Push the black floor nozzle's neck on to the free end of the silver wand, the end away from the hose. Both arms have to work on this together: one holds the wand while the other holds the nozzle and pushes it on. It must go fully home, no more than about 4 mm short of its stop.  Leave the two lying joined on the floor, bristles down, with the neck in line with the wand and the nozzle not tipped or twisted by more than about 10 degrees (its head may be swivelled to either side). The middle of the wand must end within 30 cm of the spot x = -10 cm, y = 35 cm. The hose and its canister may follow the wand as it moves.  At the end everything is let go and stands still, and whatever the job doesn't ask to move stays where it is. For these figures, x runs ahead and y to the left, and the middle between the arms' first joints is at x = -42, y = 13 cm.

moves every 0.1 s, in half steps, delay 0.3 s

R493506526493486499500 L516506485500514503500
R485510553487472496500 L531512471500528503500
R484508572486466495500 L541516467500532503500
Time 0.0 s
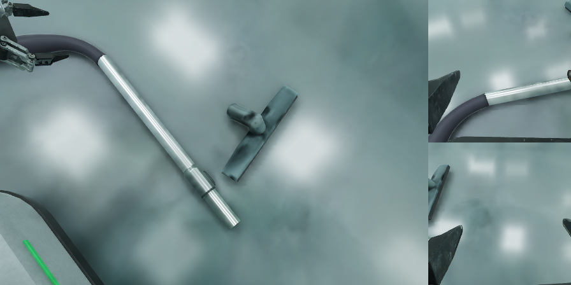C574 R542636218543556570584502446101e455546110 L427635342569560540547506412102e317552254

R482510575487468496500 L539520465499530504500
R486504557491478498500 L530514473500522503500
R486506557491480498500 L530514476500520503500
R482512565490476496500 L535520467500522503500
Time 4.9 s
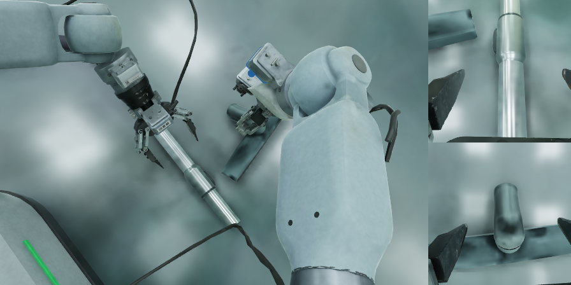C574 R518670318475594525564496577084e519570215 L480676290546571447422503437085e370584305

R500530497 L500530500
R501518499 L501516501
R501514496e502494510 L500512503
R501514499e502492513 L501514501
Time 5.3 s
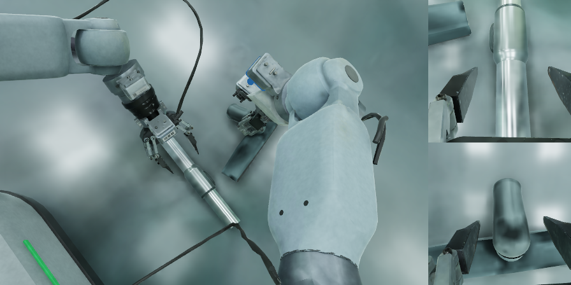C574 R518677319475593525564497577068e516571218 L481682288546571446422503438070e374586303

R504516498 L500516500
R503516500 L500516500
R499514501 L499516501
R500514500 L500514500
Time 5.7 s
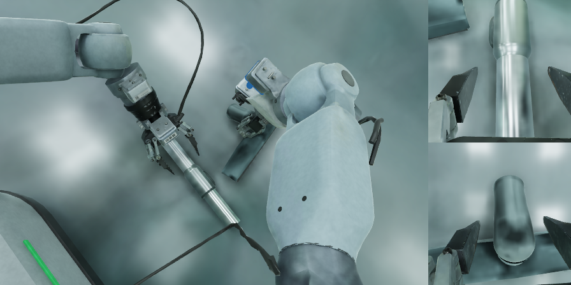C574 R518680318475594525564497577068e516571220 L482685288546571446422503438070e376586303

R500508500499500501460 L500508503500500500460
R500504500499500501460 L500502503500500500460
R501500501500500500460 L501500501500500500460
R500500500500500500460 L500500500500500500460
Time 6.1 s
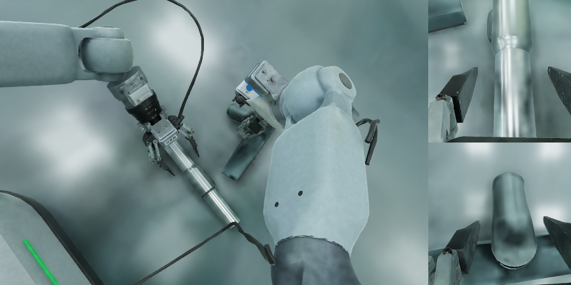C574 R518683318474594524564497577063e515571222 L481688288545571446422503438066e378587302

R500500500500500500460 L500500500500500500468
R500500500500500500460 L500500500500500500468
L500500500500500500468
hold
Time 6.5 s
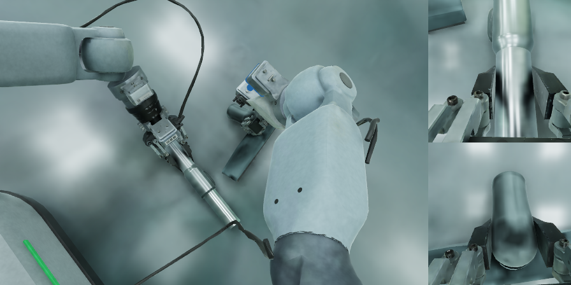C574 R519683318474594524564498577040e515570222 L482688288545571446422503438033e378587302

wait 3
R515484481501502501490 L500496500
R530466460 L500494500499500499490
R529470464501502501490 L500492500
R521474470507502507490 L501492501
R521478462511502512490 L501490501
R540486447506504508490 L501490501497500497490
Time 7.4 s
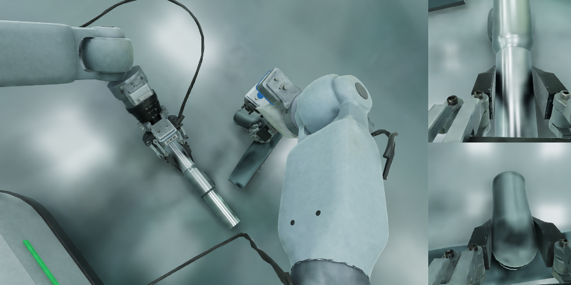C574 R524680313475594524565498576040e519570215 L481688288545571446422503438033e378587302

R534488447506504508490 L501488501
R526484450510502509490 L501488501
R535490440508504509490 L503488503
R535492437508504509490 L501488501
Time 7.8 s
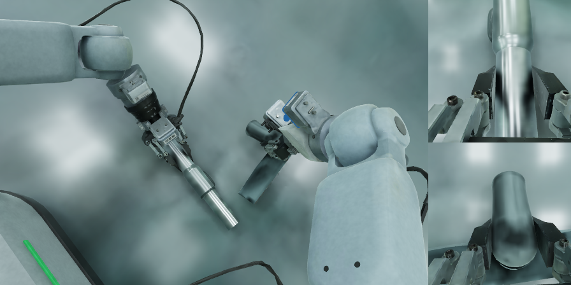C574 R529677304470591530567498574040e523570204 L481687288546570445422503438033e377587302

R529490440509504508490 L501488501497500497490
R532494434508504509490 L501488501
R519496461505502507490 L503492503
R516498458506504505490 L503490503
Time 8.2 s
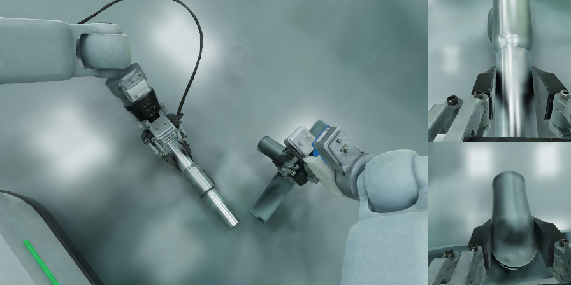C574 R536675292464586536569498573040e526569192 L481685288546569445421503438033e377586303

R513496447507504507490 L503488503
R524500422506506508490 L503486503497498497490
R514498454505502507490 L503490503
R505498456505502507490 L503492503
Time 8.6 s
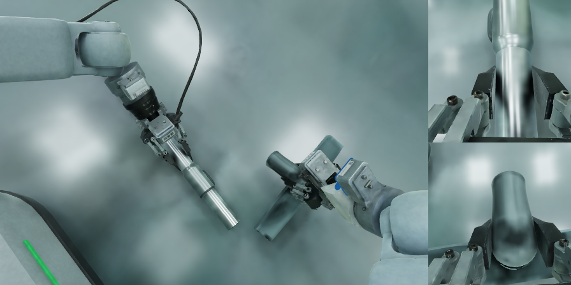C574 R540674282461583541570498571040e526568183 L481684288546569444421502438033e376586303

R495496445507504507490 L501490501
R498502421506506508490 L501488501
R497502452505502507490 L501490501
R482500463506502505490 L501492501497500497490
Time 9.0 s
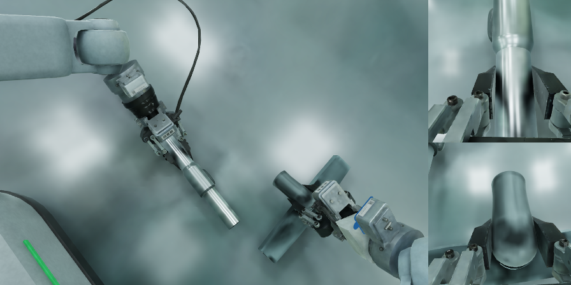C574 R542673271458579545572499569040e526567175 L481682288547568443422502438033e376586303

R469496454509504508490 L501490501
R462502431508504509490 L502488504
R454500446508504509490 L502488504
R448498462508504509490 L503488503
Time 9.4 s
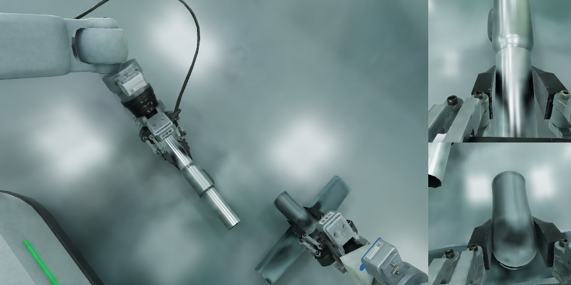C574 R540674260455575550574499567040e524566165 L481681288547567443422502438033e375586303

R449498470508502509490 L501490501497500497490
R466498481506502505490 L503492503
R475498486504502504490e482504478 L502494504
R474496490504502504490 L502492504
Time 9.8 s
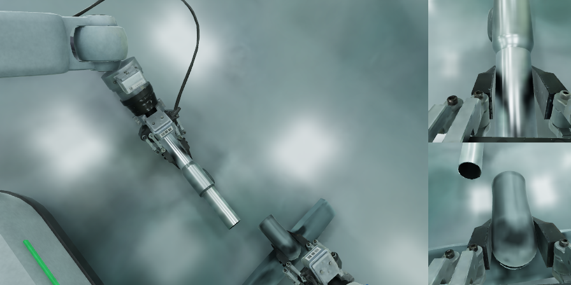C574 R531674249452569554576501565040e521564154 L481680288547566442422502438033e375586303

R474498490504502504490 L503492503
R478496494 L503494503
R486496495503502503490 L503494503
R487496496 L503494503
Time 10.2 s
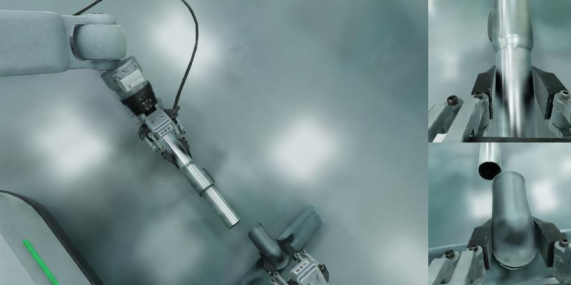C574 R525674246451566557577502564040e518565150 L481679288548566442422502438033e374586303

R487498496503500503490 L503494503
R487498496 L501494501
R488498495503502503490 L500496500
R491498498
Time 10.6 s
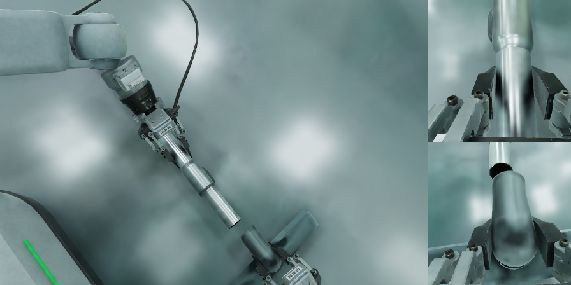C574 R522674245450564558577502563040e516564148 L481679288548566442422502438033e374585303

hold
R502496504
R500498503
R500498503
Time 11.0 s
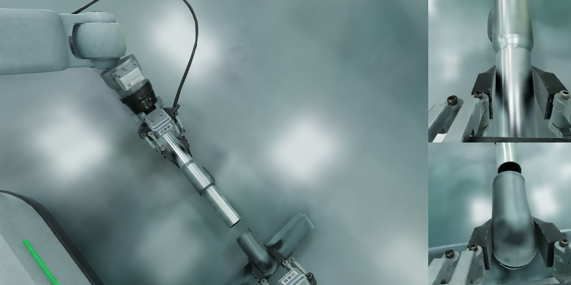C574 R520674244450563559578503563040e515564147 L481678288548565442422502438033e374585303

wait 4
R495504509501498501490
R487508518503498503490
R485508519
R487506515
R488504516
R485500519
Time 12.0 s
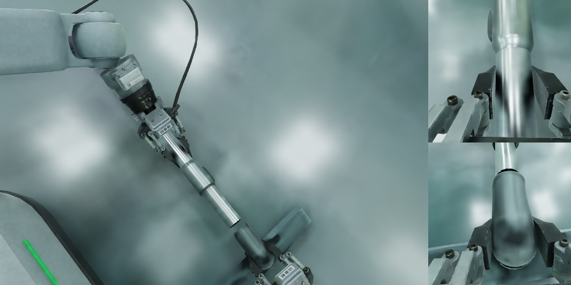C574 R518675247449561560577502563040e515566148 L481678288548565442422502438033e374585303

R489500515
R493502510
R492502512
R489502512
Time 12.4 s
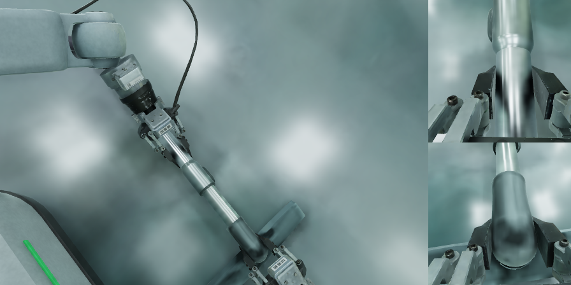C574 R516675249449561560577503563040e514567149 L481678288548565442422502438033e374585303

R489500512
R491502510
R493500507
R496500504
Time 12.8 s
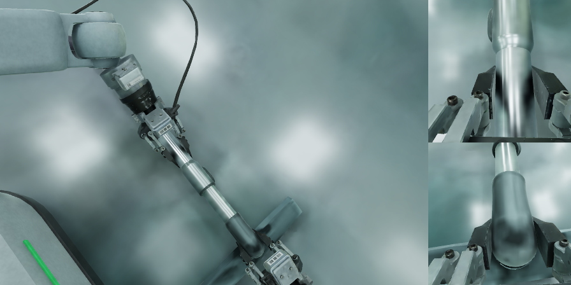C574 R515676252449561560577503563040e514568150 L481678288548565442422502438033e374585303

R495500503
R495500503
R495500503
R495500503
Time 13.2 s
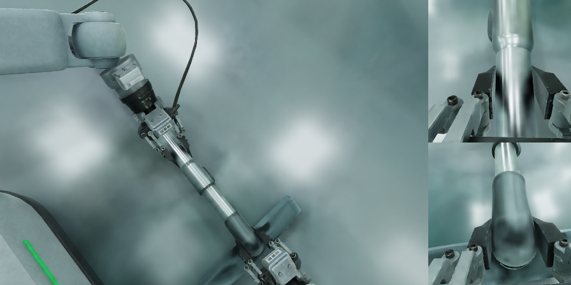C574 R514676252449561560577503563040e514568150 L481678288548565442422502438033e374585303

R495500503
R496500502
R493496507 L504496496499500499490
R488494513501500501490 L508494491
R485490516503498503490 L512492487497500497490
R480490520504498504490 L516490479496502496490
R477488523506498503490 L519488476497502495490
R475486528507498504490 L522484472495502493490
R476482527506498505490 L524482470495502493490
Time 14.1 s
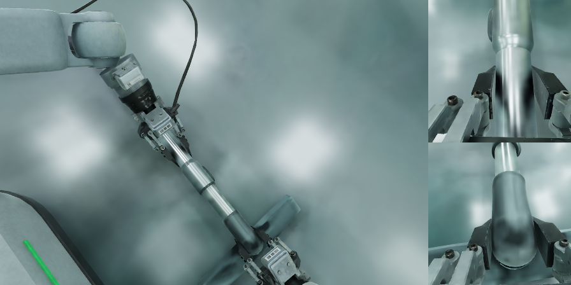C574 R514676253449562560577503563040e514568150 L481678289548566442422502438033e374585303

R472480531506498505490 L528480466494502495490
R471480533509498505490 L528480466494502495490
R468478536509498505490 L530478463494502492490
R464476540510498507490 L534476458492504491490
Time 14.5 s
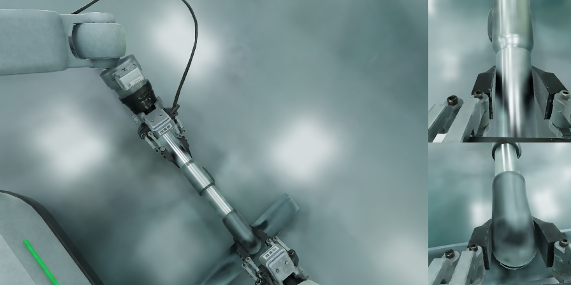C574 R513676253449562560577503563040e514568150 L481678288548565442422502438033e374586303

R463476542510496507490 L534474456492504491490
R500500500500500500490 L500500500500500500490
hold
R497498503 L503498497
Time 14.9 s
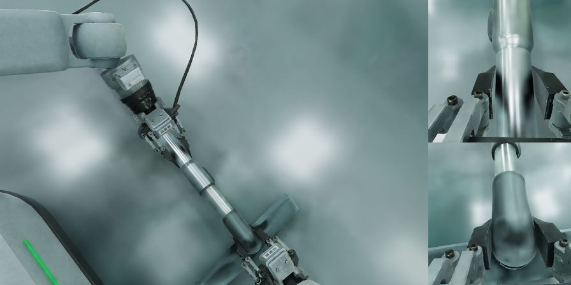C574 R513676253449562560578503563040e514568150 L481678288548565441422501438033e374586303

R496498502 L503498494
R496502502 L503500494
R496506502 L504504496
R497512503503500503490 L504508496501500501490
R499514501 L504510496
R499512501 L505508494
R499510501 L505506494
R499504501 L504502496
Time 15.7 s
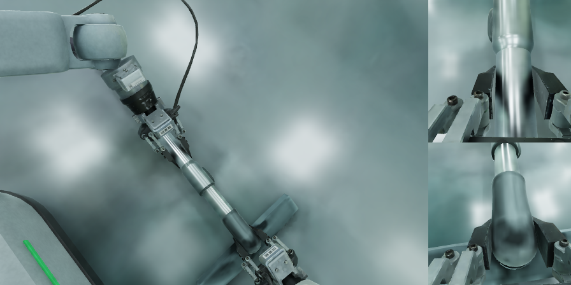C574 R513678253449561560578503563040e514569152 L481680288548566442422501437033e375586303

L504500496
L505498494
L504498496
L504498496
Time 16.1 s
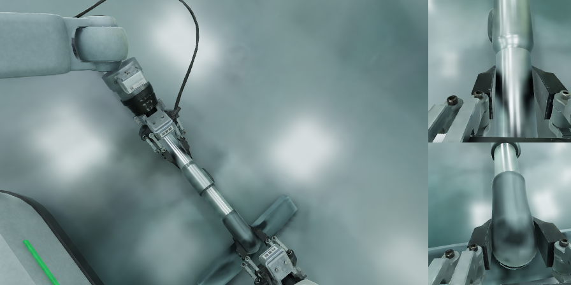C574 R513680253449561560578503563040e513570153 L481681288547566442422501437033e375586303

L504498496
L504498496
L504498496
R499498501501500501532 L504498496500502500538
R499498501501500501532 L504498496500502500538
R499500501501500501529 L503500497500500500534
R507504493499500499511 L492506503501500501515
R507504493 L492506503
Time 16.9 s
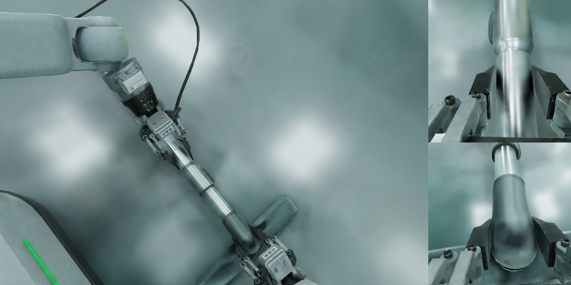C574 R512679254448560561577503563051e513571153 L482680288548566442422502438046e376586303

R505504494 L496504502
hold
hold
R508466491 L496466504
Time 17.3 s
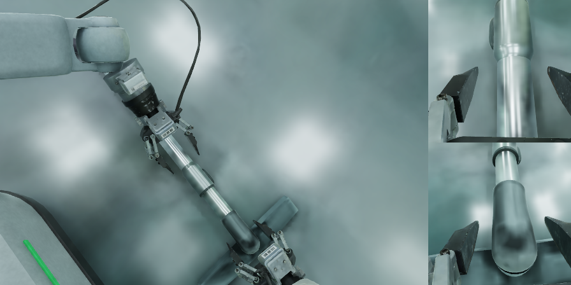C574 R513679254448560561577503563071e513571153 L482681288547566442422502438070e376586303

R515430484 L493430507
R525408472 L488406522
R522404469 L484400526
R526414462 L474412535
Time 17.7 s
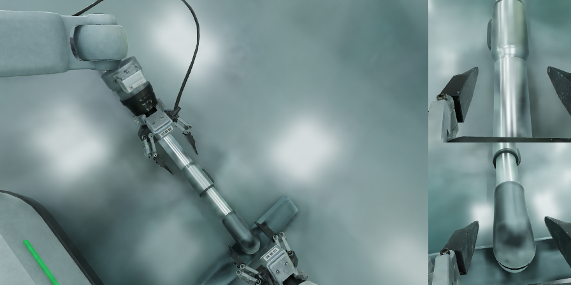C574 R514676252448560561578504563071e514568151 L481677288547567442422501438070e373585304

R529424459 L471422538
R514458475 L481458524
R501486493 L496484507
R490498502 L501498496
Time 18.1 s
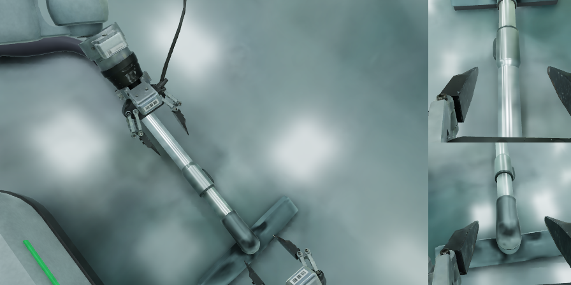C574 R521658245448560561578503563071e518557140 L476659294547566442422501438070e364580308

R496500499
hold
hold
hold
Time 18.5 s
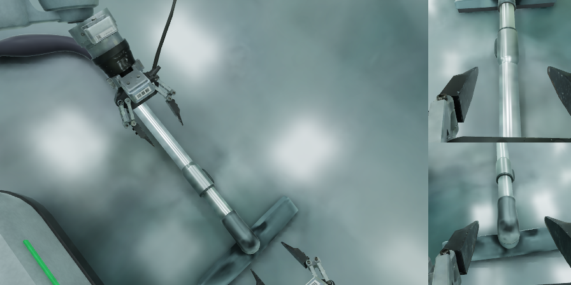C574 R522655243448560561577503563071e519553138 L474656297547567442422502438070e361578309

hold
hold
hold
hold
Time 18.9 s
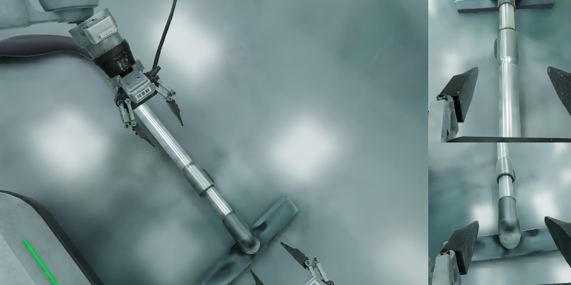C574 R522655243448560561577503563071e518553138 L475656296547566442422502438070e361578309

hold
hold
hold
hold
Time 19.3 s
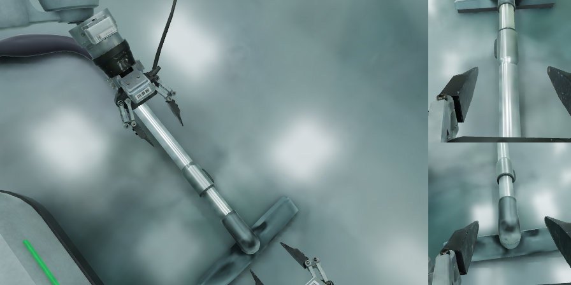C574 R522655243448560561577503563071e518553138 L475656296547566442422502438070e361578309

hold
hold
hold
hold
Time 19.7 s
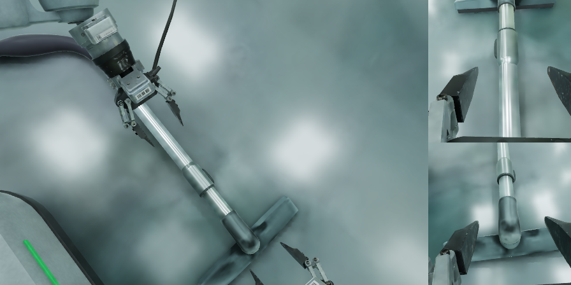C574 R522655243448560561577503563071e518553138 L475656296547566442422502438070e361578309

done
